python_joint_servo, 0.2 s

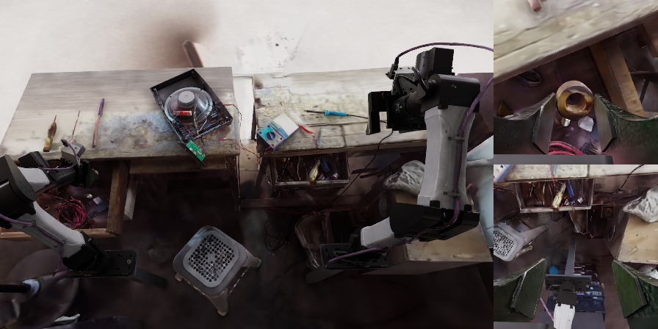R joints -10 86 110 -87 -5 -10, 279 -439 313, 47 1 -88, 3 -100 0, 87. L joints 36 105 41 5 39 46, 333 531 -11, 70 -28 -66, -38 -93 -1, 49. Camera -152 -49 933, 47 -2 -88, -3 -100 0
right.servo_j([-0.176, 1.498, 1.913, -1.510, -0.090, -0.177])
right.gripper.move(0.087)
left.servo_j([0.620, 1.836, 0.722, 0.094, 0.689, 0.809])
left.gripper.move(0.049)

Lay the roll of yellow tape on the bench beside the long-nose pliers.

left.servo_j([0.609, 1.668, 0.856, -0.319, 0.670, 0.794])
left.gripper.move(0.007)
